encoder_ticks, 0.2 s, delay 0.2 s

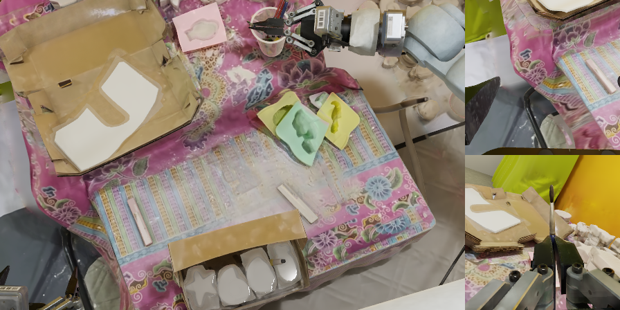R joints -20 41 -25 75 37 26 -40, 601 -98 237, 42 90 -13, 84 -32 45, 4. L joints 120 -71 -72 -136 -25 30 32, 309 326 185, 79 -22 -57, -28 -96 -1, 101. Camera 104 84 1004, 34 -10 -93, -27 -96 0
1819,2509,1761,2902,2464,2339,1595,4,3412,1238,1231,496,1762,2391,2413,101

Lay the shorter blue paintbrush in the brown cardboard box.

1827,2480,1819,2981,2477,2262,1580,1,3412,1238,1231,496,1762,2391,2413,101
